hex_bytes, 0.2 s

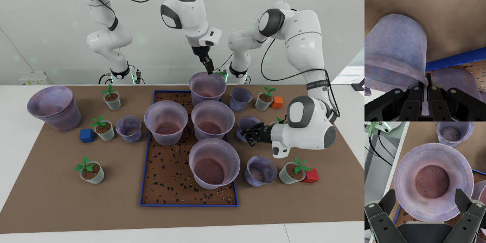R 127 538 705, 31 93 17, 33 6 -94, 88. L 309 716 449, -46 74 49, -62 14 -77, 6. Camera 802, 2 81 58, 100 -2 0

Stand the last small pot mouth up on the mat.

8008008008008008000008027FD7FA800800800FF3
